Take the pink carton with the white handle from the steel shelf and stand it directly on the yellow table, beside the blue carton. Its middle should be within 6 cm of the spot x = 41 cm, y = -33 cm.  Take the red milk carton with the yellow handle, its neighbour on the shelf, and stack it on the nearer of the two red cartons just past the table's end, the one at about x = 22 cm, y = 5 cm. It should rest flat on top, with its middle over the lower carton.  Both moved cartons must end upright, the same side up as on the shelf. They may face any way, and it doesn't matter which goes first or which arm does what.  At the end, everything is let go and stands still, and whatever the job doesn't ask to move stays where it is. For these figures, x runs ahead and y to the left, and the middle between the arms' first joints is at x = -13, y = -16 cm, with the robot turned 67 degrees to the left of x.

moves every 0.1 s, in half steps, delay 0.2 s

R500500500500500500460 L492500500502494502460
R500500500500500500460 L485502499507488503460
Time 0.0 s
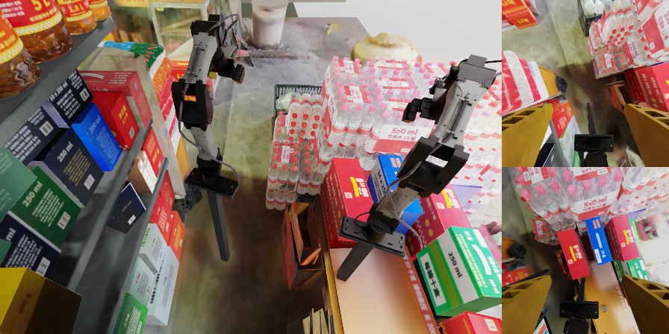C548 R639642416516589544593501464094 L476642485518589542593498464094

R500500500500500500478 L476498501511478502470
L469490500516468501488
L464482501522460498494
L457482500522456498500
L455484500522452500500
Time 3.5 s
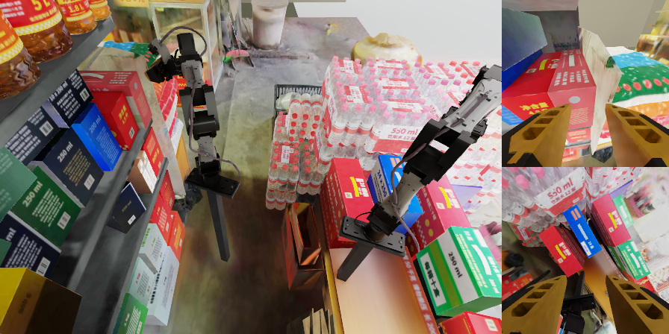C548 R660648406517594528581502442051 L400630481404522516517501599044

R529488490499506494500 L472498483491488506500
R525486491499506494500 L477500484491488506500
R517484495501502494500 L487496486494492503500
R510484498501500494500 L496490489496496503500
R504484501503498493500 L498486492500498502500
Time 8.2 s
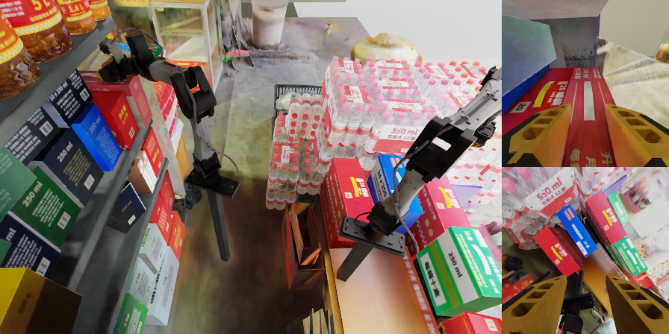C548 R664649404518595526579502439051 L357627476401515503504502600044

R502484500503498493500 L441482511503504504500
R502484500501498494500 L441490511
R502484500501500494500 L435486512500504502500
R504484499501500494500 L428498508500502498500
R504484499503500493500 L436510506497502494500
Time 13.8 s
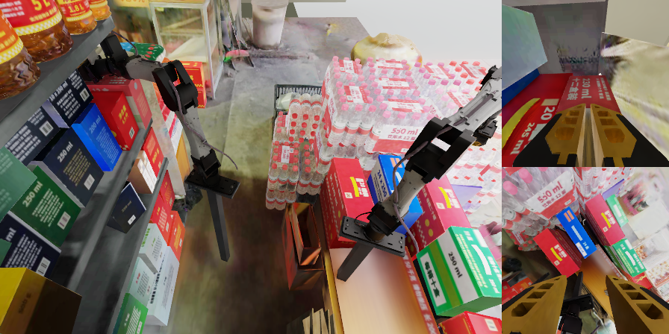C548 R664648404520594527579501439051 L336629477402517502502501600005

L506456501506504509496
L506458501505504507496
L504458501505504507496
L504458501505504507496
L504458501505504507496
L504458501505504507496
L504458501505504507496
L504458501505504507496
L504458501505504507496
L504460501505504507496
L504460501504504509496
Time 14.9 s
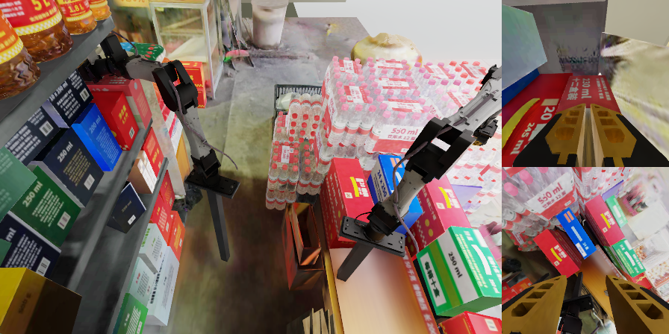C548 R665647404521594527579500438051 L336629478402518502502501600005

L504460501504504509496
L506462501504504509496
L531448510506506511496
L557434520509510513496
L556432514509508513496
L563438512507508513496
L573444510506506511496
L580450511506506509496
L579456509506506509496
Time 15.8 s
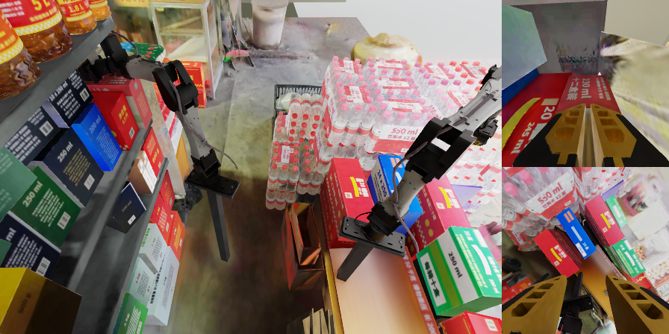C548 R665647404521594527579500439051 L337629478402518503503501600005

L577460508505504507496
L574466506503504507496
L573466506503504507496
L573466508505504507496
L573466506505502507496
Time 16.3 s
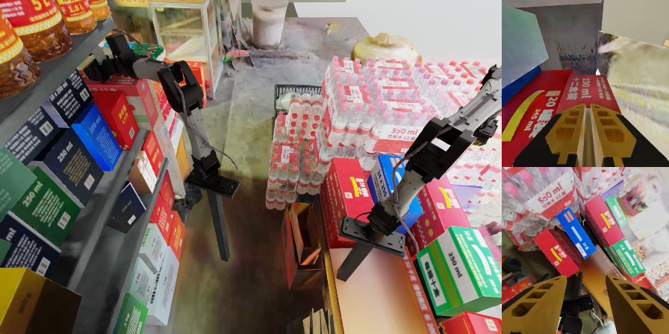C548 R665647404521594527579500439051 L344630478402518503504502600005

L573468506505502507496
L573470506505504507496
L573470506505504507496
L573470506505504507496
L570472505505502507496
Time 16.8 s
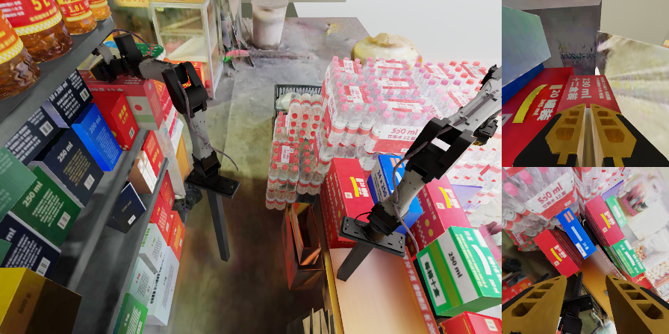C548 R665647404521594527579500439051 L350630478402518503504502600005

L570472505505502507496
L570474505505502507496
L568476503505504507496
L566476504507504507496
L547482501505502505496
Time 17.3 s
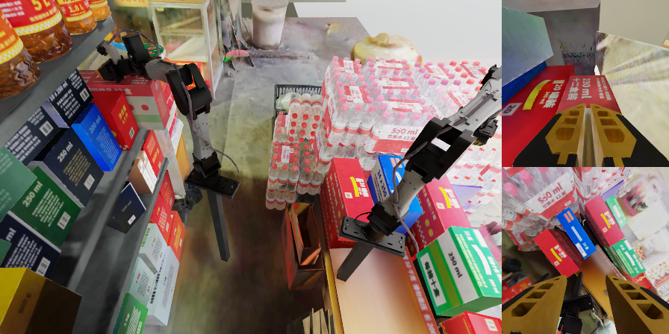C548 R665647404521594527579500439051 L357630479402518502503503600005

L530486498505500503496
L520490496
L513492495503498504496
L509494494
L505498495502498502496
L501500494
L497502493500496500496
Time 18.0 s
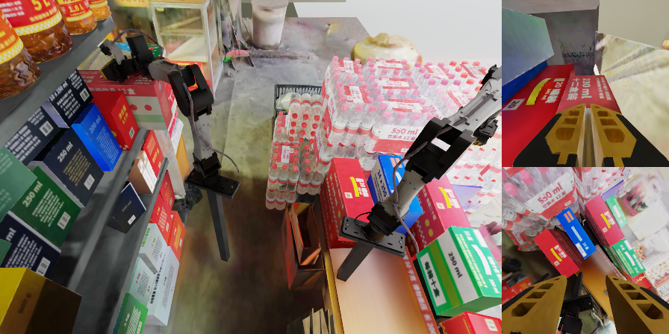C548 R665647404521594527579500439051 L359630479402517503503503600005

L498502492
L501500494
L501500496
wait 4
L501500496
L501500496
L501500494
L499500494
L498500492
L499500494
L501500494
L501500494
L498500492
L498500492
L499500494
L501500494
L501500494
L499500494
L499500494
L499500494
L499500494
L498500492
L499500494500496502538
L501500494500496502538
L501508496498498500523
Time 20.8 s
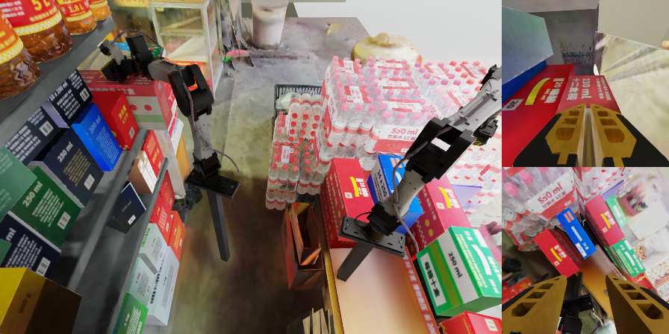C548 R665647404521594527579500439051 L358629479401517503503502600019

L500510502
L501510504
L501510506
L501510506
L501510506
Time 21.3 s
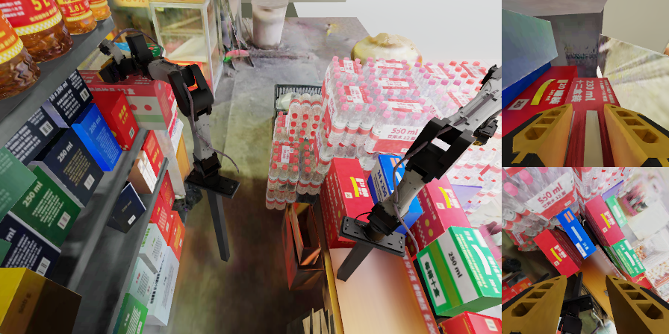C548 R665647404521594527579500439051 L358629477401516499500502600041

L508502511499504494500
L518492517500506492500
L524488518503506485500
L530486521507506482500
L527500523510506480500
L524510528512508477500
L517522527512508477500
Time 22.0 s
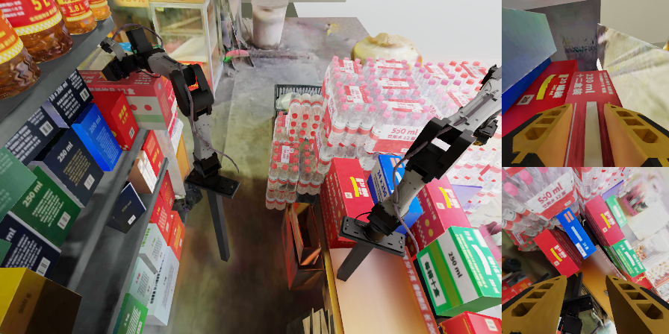C548 R665647404521594527579500439051 L363629478404528499502508600041

L512532530512508477500
L508538531509508482500
L506540529507508484500
L505540528504508487500
L505536524504508487500
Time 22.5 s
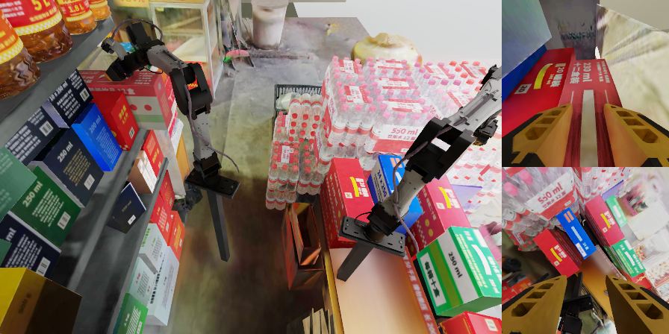C548 R665647404521594527579500439051 L365633479408540501503506600041

L504536522502508487500
L504536522502508487500
L503534516500506490500
L504534509498504492500
L503532506498504492500
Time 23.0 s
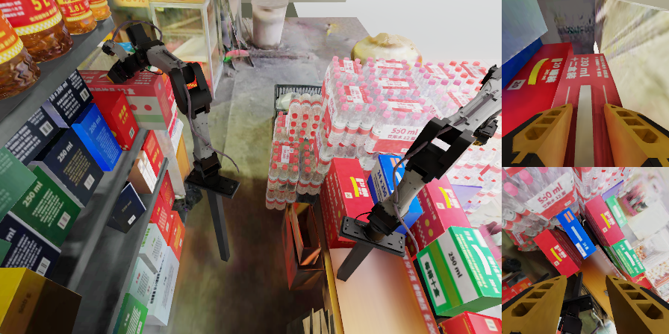C548 R665647404521594527579500439051 L366634480409542501504505600041

L503534506498504492500
L503534506498504492500
L503534507498504492500
L503534507498504492500
L503534507498504492500
L503534507498504492500
L503534507498504492500
L503532506498504490500
L503532506496504491500
L503528506495504493500
L503528506495504493500
L503528504495504493500
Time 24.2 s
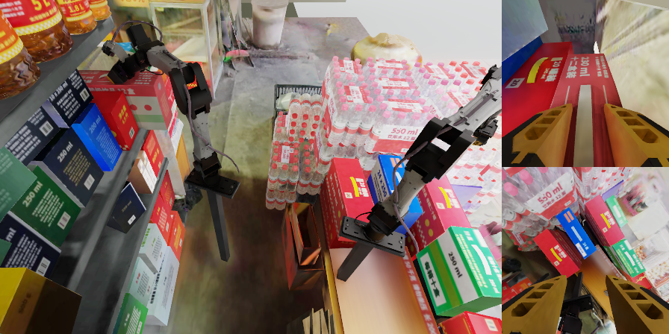C548 R665647404521594527579500439051 L366634480409541502503503600041

L503528504495504493460
L503528504495504493460
L503530504492504491483
L504530511492508491490
L504530509492506491491
L504530509492506491491
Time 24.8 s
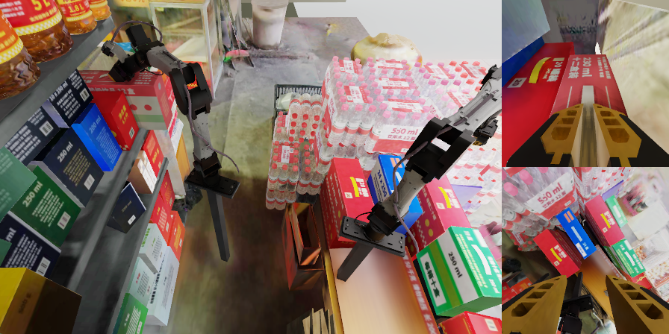C548 R665647404521594527579500439051 L365634479409541501502502600010

L504530509492506491492
L504530509492506491492
L504530509492506491492
L504530509492506491492
L504530509492506491492
L504530509492506491492
L504530509492506491492
L505506503497504496492
L505482495503500504492
L508460488506498509492
L509438482511496514492
L510416476514492520492
L510392468519490525492
L510394468519490525492
L510396468517490525492
L510394469519490525492
L510396469517490525492
L510396468517490525492
L510396468517490525492
L510396468517490525492
L510396468517490525492
L510396468517490525492
L510398469517490523493
L511394463517488525493
L512392455515486526493
L512392457515486526493
L512392457515486526493
L512392457515486526493
L512392457515486526493
L512392457515486526493
L512394457515486526493
L512396457515486524493
L512398457515486524493
L511396459515486524493
L511398459515486524493
L511396459515486524493
L511396459515486524493
L511396459515486524493
L511396459515486526493
L511398459515486526493
L511398459515486524493
L510410466514488522493
L508418470512492518493
L509426474511492516493
L509426474511492516493
L508432478509494517493
L508438480509494515493
L509444482509496513493
L507448484506496511493
L508454488506498509493
L508456488506498509493
L506454489506498509493
L508456488506498509493
L508454488506498509493
L506456489506498509493
L506454489506498509493
L508454488506498509493
L508454488506498509493
L506454489506498509493
L505448483506496511493
L504442479507492513493
L504442479507494513493
L504442479507494513493
L504444479507494513493
L504444479507494513493
L504444479507494513493
L504444481507494513493
L504444481507494513493
L504444481507494513493
L505444483509494513493
L505442485509496513493
L505442485509496513493
L505444485509496513493
L505444485509496513493
L505444485509496513493
L505444483509496513493
L503444483509494513493
L505444485509494513493
L505444485509494513493
L503444483509494513493
L512420477516492517493
L521394474521488523493
L531396472521486523493
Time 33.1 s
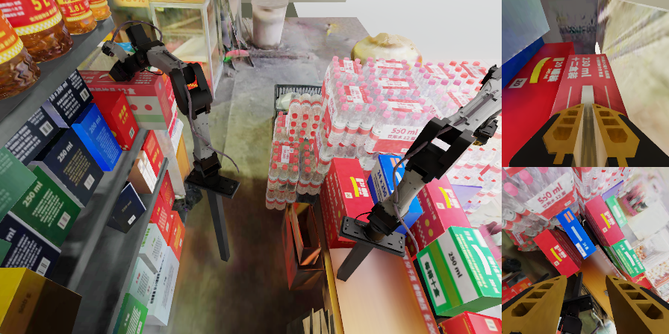C548 R665647404521594527579500439051 L366634478409541501503503600008

L539398472523484522493
L544418473520484521493
L547436471518482517493
L550438466518480519493
L554442463516478519493
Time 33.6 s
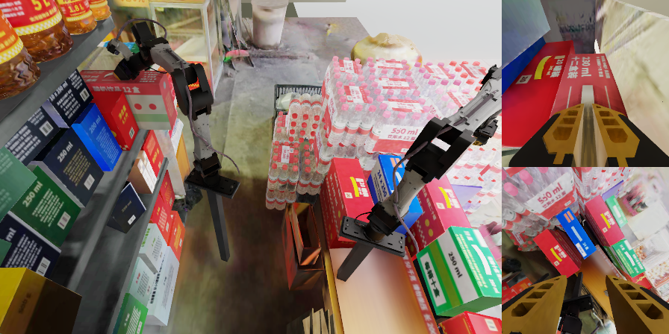C548 R665647404521594527579500439051 L372633479410543501504506600008

L557444459514476522493
L558448454511474524493
L564454449507474525493
L567464444501474526493
L570448442503474528493
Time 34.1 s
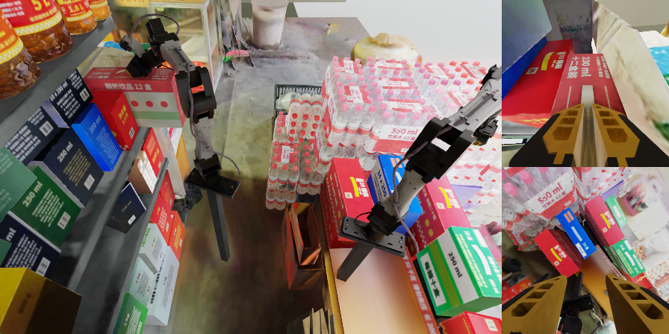C548 R665647404521594527579500439051 L385629479409542503506505600008

L572432441504472532493
L566424443503474536493
L559410446502476542493
L528408446506472544493
L526396442507476548493
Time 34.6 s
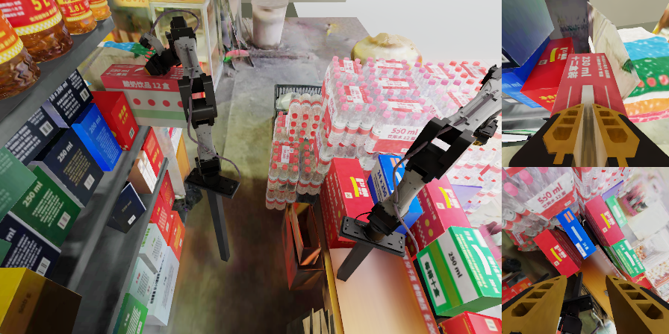C548 R665647404521594527579500439051 L405626476411544508513508599008

L530392443505484548493
L517406448499480549493
L519408450497488547493
L522408453495492546493
L524412457491502540493
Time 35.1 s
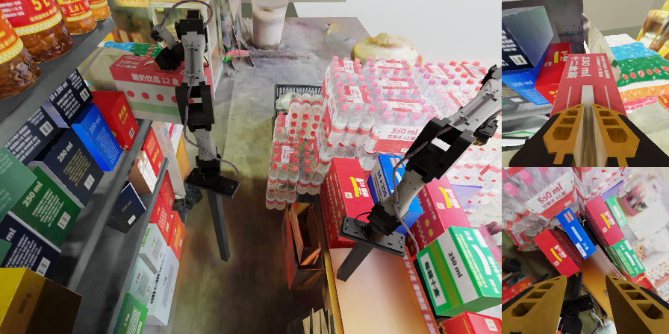C548 R665647404521594527579500439051 L416616470411541518521503598008

L521420459490508534493
L509434462491510528493
L500452467488512525492
L495482493480508524492
L494506520472504522492
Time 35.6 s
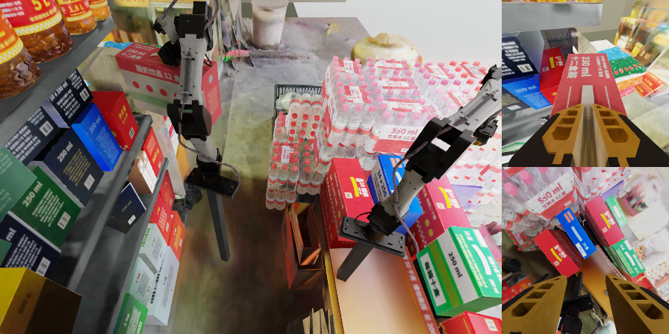C548 R665647404521594527579500439051 L425604459418541541544496590009

L497528549467502519491
L502544573466502515491
L508546584471506510491
L511546588472508505491
L514544585474512505491
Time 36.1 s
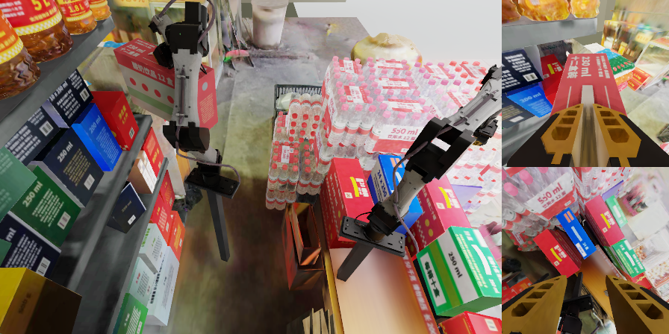C548 R665647404521594527579500439051 L427602453424538552556499583010

L513542581476512505491
L529540588479520506491
L546538601481528506491
L564540610481534506491
L579544617480536504491
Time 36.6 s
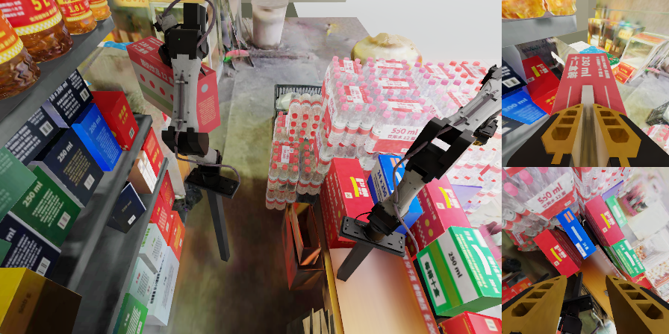C548 R665647404521594527579500439051 L432602456435538565571500570010

L592548621478536504491
L602550619478536504491
L580550607479522506491
L583552604479518508491
L589554605480518512491
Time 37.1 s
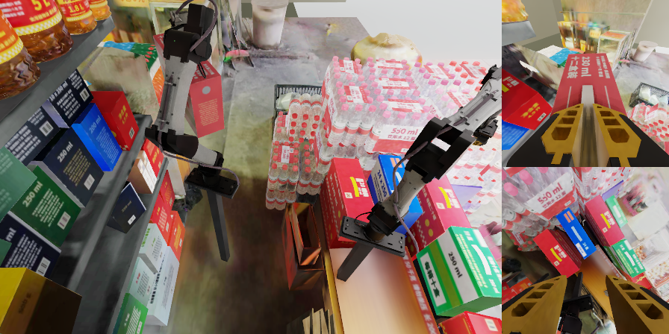C548 R665647404521594527579500439051 L446601463459538583590500544010

L587554604480514512491
L600558605482514512491
L609564603482516512491
L591562593482508512491
L597564589482508512491
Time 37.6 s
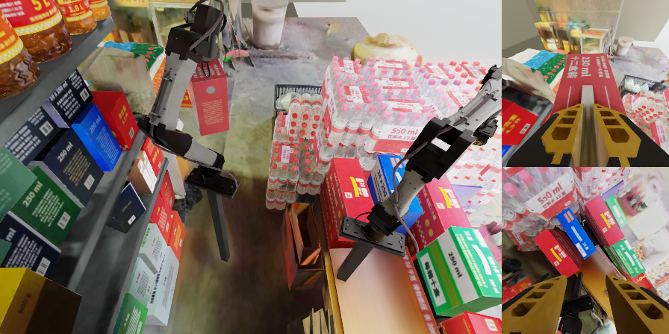C548 R665647404521594527579500439051 L458603468475539589596502527010

L603568582484510513491
L615572580486514513491
L623574578486516513491
L601568570486508513491
L601572560486508513491
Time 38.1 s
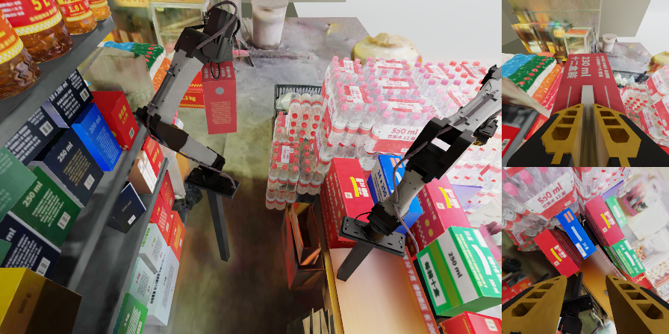C548 R665647404521594527579500439051 L472606473490540591599502510010

L605574551490508512491
L611574548492510512491
L618574545494512509491
L621574538494512509491
L618578532494512509491
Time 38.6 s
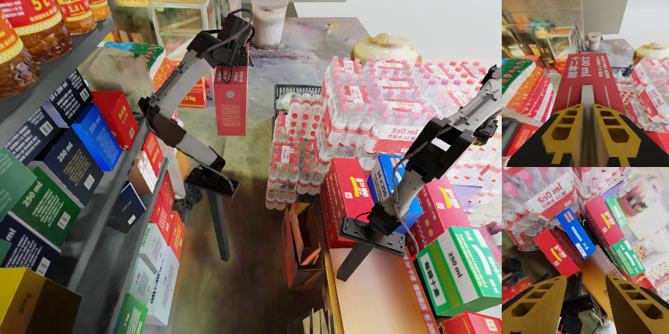C548 R665647404521594527579500439051 L487611475504540592600503495010

L619580524494512511491
L618578518496512511491
L610574513496510511491
L609572508498510509491
L609572504500508508491
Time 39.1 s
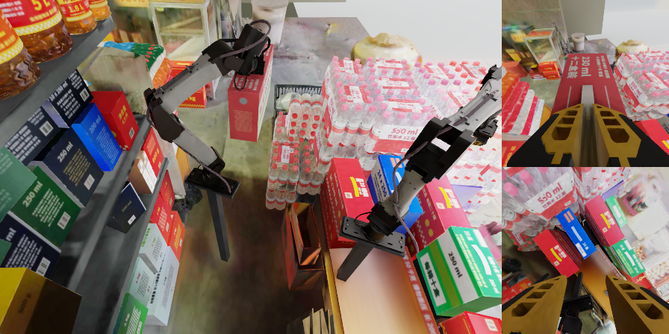C548 R665647404521594527579500439051 L505618473520540589597502477010

L602570503502508508491
L602574499502506508491
L600576493502506508491
L594574490502506508491
L591576487503506506491
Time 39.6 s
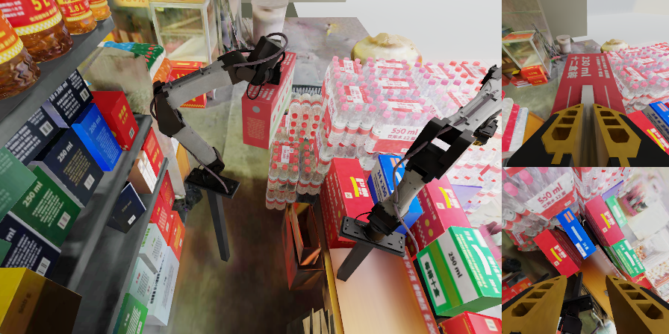C548 R665647404521594527579500439051 L522624468533538586593502463010

L590576483503506504491
L584574482503506504491
L583576478503506504491
L582576472503506504491
L576574473503504504491
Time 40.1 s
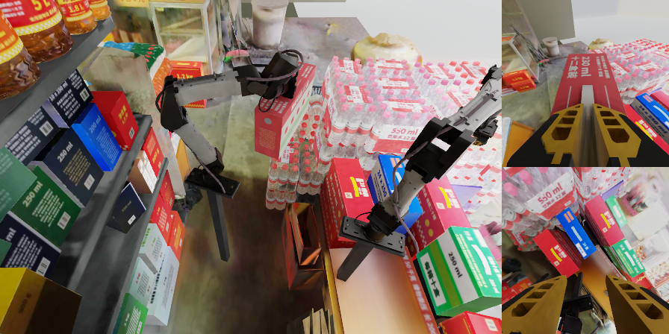C548 R665647404521594527579500439051 L536633462545536582587501451010

L576574469502504502491
L573574466502504502491
L569570466504502499491
L569570464502500500491
L569568464502500498491
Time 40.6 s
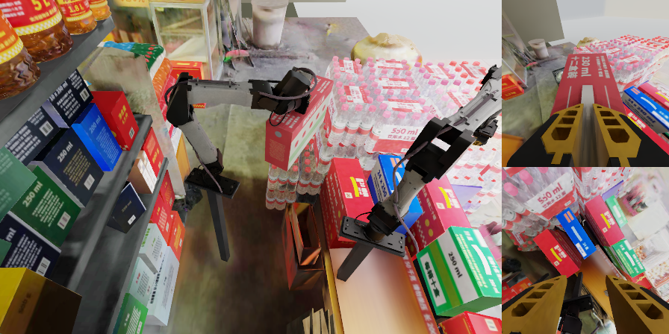C548 R665647404521594527579500439051 L550642452554535576581502441010

L561564468
L566540471500494490491
L570518474501490484491
L575494477500488478491
L579488479499486476491
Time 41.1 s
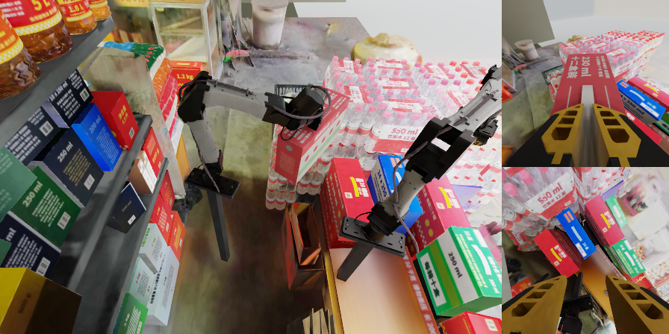C548 R665647404521594527579500439051 L562652443560536571576504435010

L583482478501484473491
L570468485502482469491
L571470486500480469491
L571476486501478471491
L556474493503478473491
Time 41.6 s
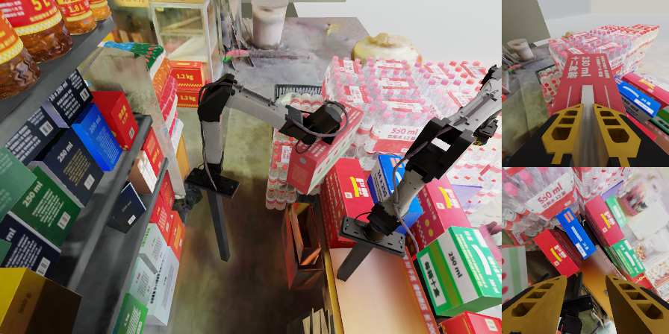C548 R665647404521594527579500439051 L576660436561537570574503433010

L554486496503478473491
L550488497503476475491
L549484499504476477491
L543478500503476473491
L533468502503476471491
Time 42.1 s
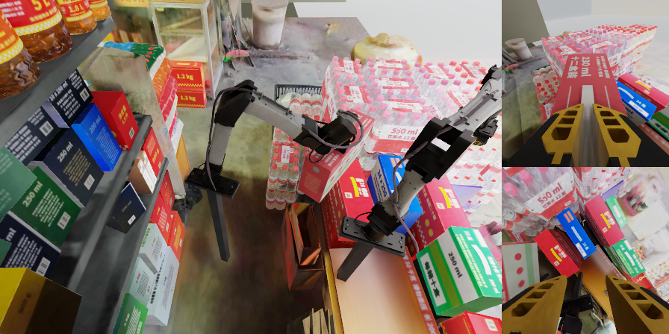C548 R665647404521594527579500439051 L587667432560537571575504434010

L527460503505476471491
L522454506505476471491
L518450511505474471491
L511446514505474473491
L509448515505474473491
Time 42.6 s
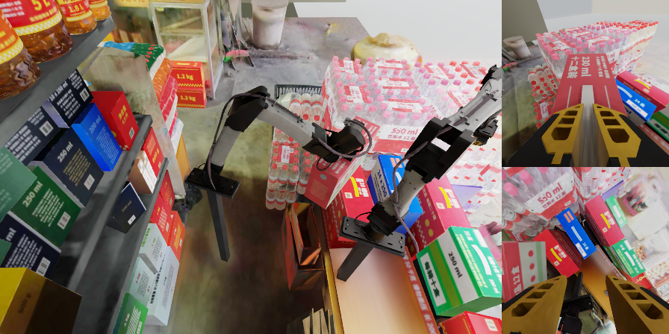C548 R665647404521594527579500439051 L593672430560537571575503434010

L509452515505476473491
L509456513505476475491
L510460512505476475491
L508456511505476475491
L504450511505478475491
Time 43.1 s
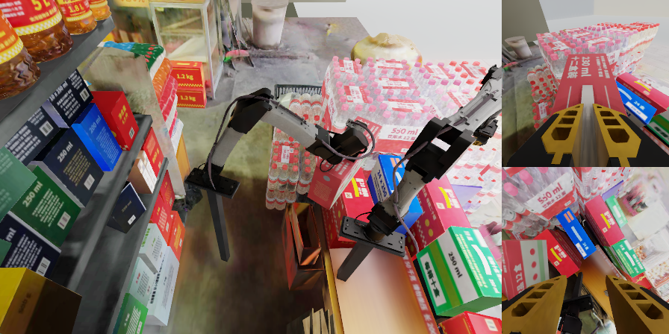C548 R665647404521594527579500439051 L595673430559536572577503436010

L502444512505478473491
L500440512505478473491
L500438512505478473491
L500440512505478473491
L500440512505478473491
L500440512505478473491
L506440511505476475491
L514440508507476474491
L525440503507476474491
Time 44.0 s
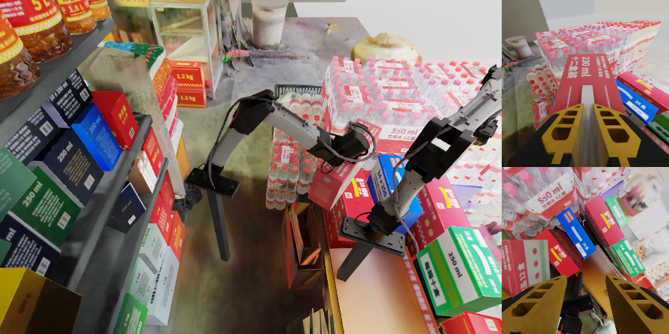C548 R665647404521594527579500439051 L596675430559537572577503436010

L533442500507476474491
L538446495507476474491
L540450494507476474491
L540456494507476474491
L536460499507474474491
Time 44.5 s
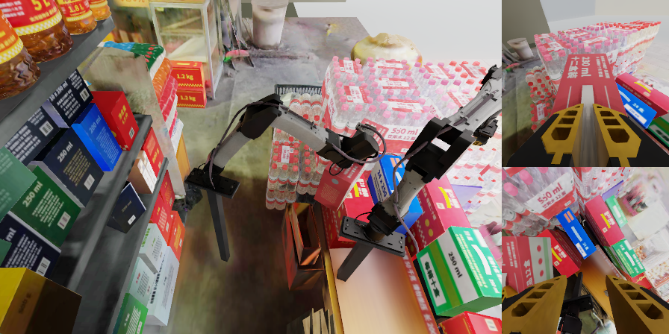C548 R665647404521594527579500439051 L604675427558535573577504437010

L533462504507474474491
L528464509507474472491
L521462516509474472491
L518460521509474472492
L513456524509474472492
